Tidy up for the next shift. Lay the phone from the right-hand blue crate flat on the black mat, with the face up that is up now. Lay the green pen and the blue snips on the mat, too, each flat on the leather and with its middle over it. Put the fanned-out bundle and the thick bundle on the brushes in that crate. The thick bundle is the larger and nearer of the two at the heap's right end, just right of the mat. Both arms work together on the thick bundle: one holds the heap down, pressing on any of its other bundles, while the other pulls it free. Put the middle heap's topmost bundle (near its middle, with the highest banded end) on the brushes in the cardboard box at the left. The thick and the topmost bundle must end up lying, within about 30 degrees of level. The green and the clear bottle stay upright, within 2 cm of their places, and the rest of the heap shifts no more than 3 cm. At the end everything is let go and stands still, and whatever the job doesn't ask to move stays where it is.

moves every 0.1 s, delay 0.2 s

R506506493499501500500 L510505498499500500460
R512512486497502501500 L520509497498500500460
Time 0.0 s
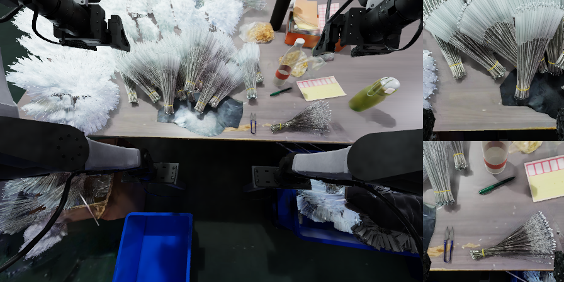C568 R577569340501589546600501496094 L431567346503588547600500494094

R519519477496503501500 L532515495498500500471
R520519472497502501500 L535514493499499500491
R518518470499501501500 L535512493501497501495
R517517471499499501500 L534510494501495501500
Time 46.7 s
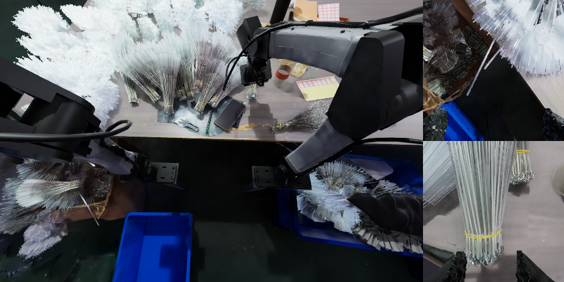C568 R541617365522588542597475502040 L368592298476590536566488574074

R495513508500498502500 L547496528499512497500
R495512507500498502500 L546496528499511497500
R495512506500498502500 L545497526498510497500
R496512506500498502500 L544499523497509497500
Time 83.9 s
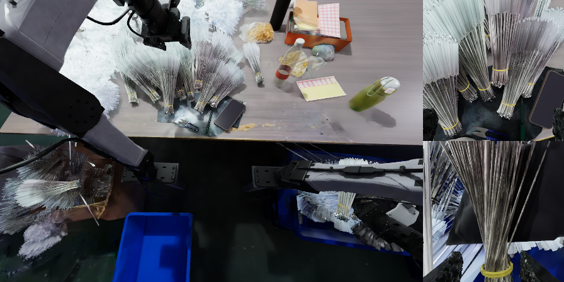C568 R633646243524589537569511428045 L471580364524590537596483479089

R494432496498497499500
R492439500
R491456501
R492469500
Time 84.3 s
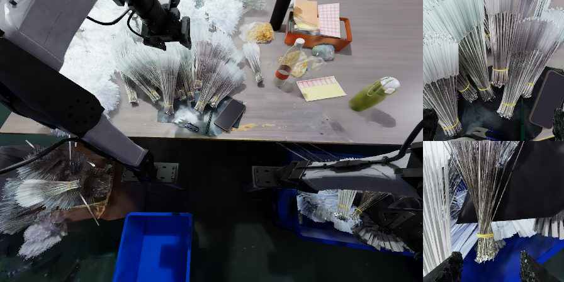C568 R634626239527589536570507429045 L471580364524590537596483479089

R494480499
R497485497
R499487495497499498500
R501488494496499497500
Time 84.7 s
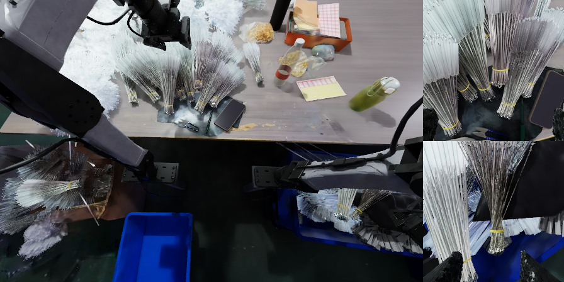C568 R632622241524589539570512429045 L471580364524590537596483479089

R502488493496499497500
R502489494496499497500
R501493495497499498500
R499498498
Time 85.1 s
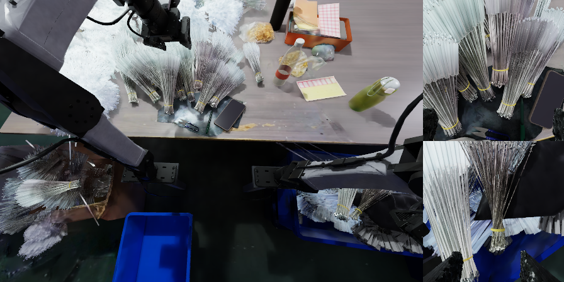C568 R633619240525589537570510430045 L471580364524590537596483479089

R499501498
hold
hold
hold
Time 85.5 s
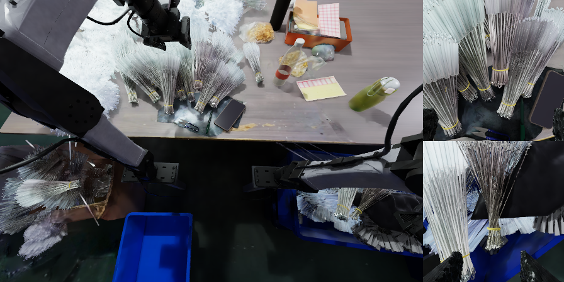C568 R633618240526589537571508430045 L471580364524590537596483479089

hold
hold
hold
hold
hold
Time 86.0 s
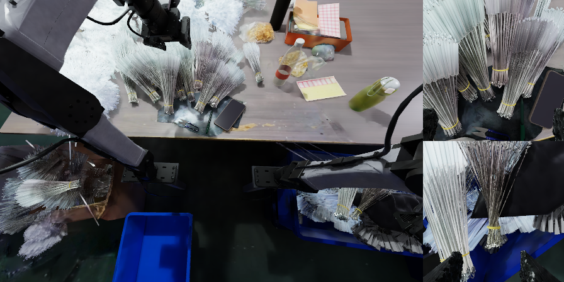C568 R633618239526590536571508430045 L471580364524590537596483479089

hold
hold
hold
hold
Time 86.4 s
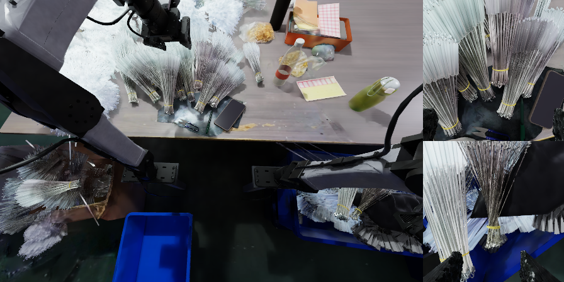C568 R633618239526590536571508430045 L471580364524590537596483479089

hold
hold
hold
hold
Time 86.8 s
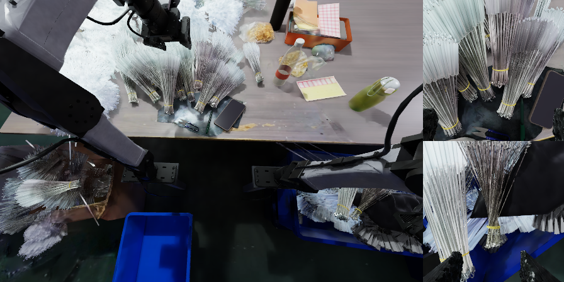C568 R633618239526590536571508430045 L471580364524590537596483479089

done
